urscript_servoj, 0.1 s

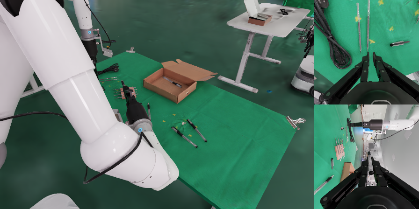R joints 34 -56 -24 33 -27 -91 -144, 299 -55 172, 47 88 0, 1 0 100, 8. L joints -120 51 116 -69 84 63 -91, 381 315 33, -1 0 -100, -52 -86 1, 10. Camera -136 -627 663, 58 52 -63, 67 -74 0
servoj([0.5975, -0.9843, -0.4274, 0.5827, -0.4677, -1.5817, -2.5184]) # right
rq_move(235) # right
servoj([-2.0884, 0.8846, 2.0160, -1.2106, 1.4648, 1.0925, -1.5871]) # left
rq_move(229) # left

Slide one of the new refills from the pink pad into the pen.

rq_move(255) # right
servoj([-2.1092, 1.0118, 2.0021, -1.1837, 1.4428, 1.1344, -1.6442]) # left
rq_move(228) # left
